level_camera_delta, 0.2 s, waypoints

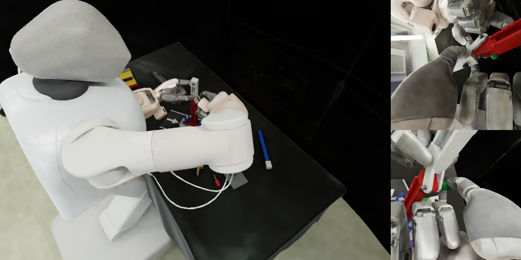R 22 761 760, -57 4 82, 4 -100 8, 11, tips -41 -87 195, -39 -104 194, -22 -78 97, -3 -80 91, 16 -85 80. L -10 728 737, 93 4 -38, 38 4 93, 19, tips -41 83 194, -41 112 195, -25 78 97, -3 80 93, 15 86 83. Camera 950, -1 79 61, 100 1 0

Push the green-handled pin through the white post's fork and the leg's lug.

R499500497500500500489t500500500 L500500500500500500483t500500500m500500500
